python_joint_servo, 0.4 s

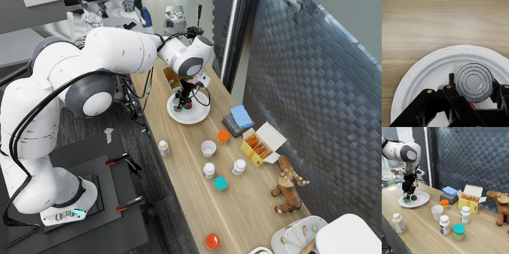R joints 14 33 9 -96 2 109 20, 529 245 54, -37 0 -93, -1 100 0, 44. Camera 355 -364 873, 19 48 -85, 93 -37 0
arm.servo_j([0.249, 0.578, 0.155, -1.674, 0.043, 1.903, 0.354])
arm.gripper.move(0.044)

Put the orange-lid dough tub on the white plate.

arm.servo_j([0.248, 0.587, 0.155, -1.656, 0.045, 1.890, 0.361])
arm.gripper.move(0.059)
